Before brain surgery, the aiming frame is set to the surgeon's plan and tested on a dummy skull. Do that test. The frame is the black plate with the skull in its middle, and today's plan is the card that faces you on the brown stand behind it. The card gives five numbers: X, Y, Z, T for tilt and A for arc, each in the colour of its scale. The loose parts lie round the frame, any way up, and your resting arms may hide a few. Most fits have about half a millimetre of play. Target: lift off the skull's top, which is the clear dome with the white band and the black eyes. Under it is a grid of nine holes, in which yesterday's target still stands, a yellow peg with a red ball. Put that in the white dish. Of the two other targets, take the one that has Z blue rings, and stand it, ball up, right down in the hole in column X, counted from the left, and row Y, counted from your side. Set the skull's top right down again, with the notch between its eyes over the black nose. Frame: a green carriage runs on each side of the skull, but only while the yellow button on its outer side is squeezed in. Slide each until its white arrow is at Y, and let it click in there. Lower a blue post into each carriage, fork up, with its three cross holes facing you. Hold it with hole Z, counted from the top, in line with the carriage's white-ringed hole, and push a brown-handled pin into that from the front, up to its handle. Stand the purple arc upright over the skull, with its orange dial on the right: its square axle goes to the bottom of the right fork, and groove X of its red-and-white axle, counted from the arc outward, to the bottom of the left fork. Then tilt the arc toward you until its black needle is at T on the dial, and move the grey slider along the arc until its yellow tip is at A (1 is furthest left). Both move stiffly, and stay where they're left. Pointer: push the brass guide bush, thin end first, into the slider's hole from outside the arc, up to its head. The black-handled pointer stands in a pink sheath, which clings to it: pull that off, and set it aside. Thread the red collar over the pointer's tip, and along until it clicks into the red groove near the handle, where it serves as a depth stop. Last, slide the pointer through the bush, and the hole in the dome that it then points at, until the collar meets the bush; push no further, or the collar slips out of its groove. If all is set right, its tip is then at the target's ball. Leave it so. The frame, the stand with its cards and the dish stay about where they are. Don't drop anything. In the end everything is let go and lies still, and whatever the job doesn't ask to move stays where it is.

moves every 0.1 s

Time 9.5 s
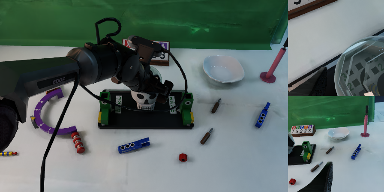C548 R580595294496520598599510501100 L507620363528582549586500450093

L499499502501500499468
L499499501500500500482
L500499500500500500489
L501500500500500500489
L500500500500500500489
L500495500
L500491500
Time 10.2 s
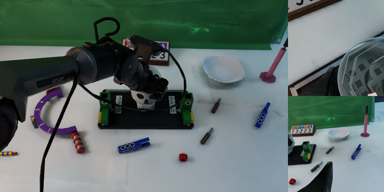C548 R580595294496520598599510501100 L506620364528582550587501450080

L500485499
L500479499
L500469499
L500461499
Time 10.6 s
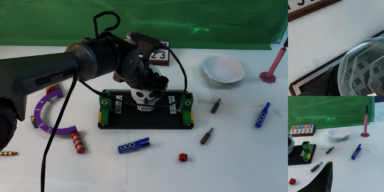C548 R580595294496520598599510501100 L505617363526584548587501450080

L500453500
L501450501502500497490
L501462500502500497490
L501475499
